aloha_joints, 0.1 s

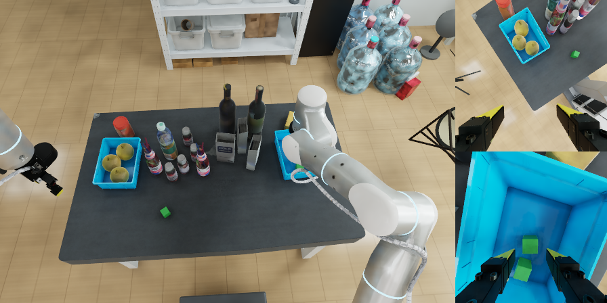R joints 29 -48 -34 89 -27 30 1, 727 -363 58, -2 -1 -100, 35 -94 0, 49. L joints -14 -3 12 83 47 -7 35, 501 547 316, 0 1 -100, -54 -84 0, 81. Camera 95 -17 1204, 50 -2 -87, -4 -100 0
[-0.246, -0.055, 0.216, 1.453, 0.822, -0.131, 0.613, 0.95, 0.503, -0.846, -0.588, 1.553, -0.472, 0.516, 0.020, 0.58]

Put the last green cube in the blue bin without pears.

[-0.246, -0.055, 0.216, 1.453, 0.822, -0.131, 0.613, 0.95, 0.598, -0.775, -0.578, 1.597, -0.475, 0.458, 0.054, 0.59]
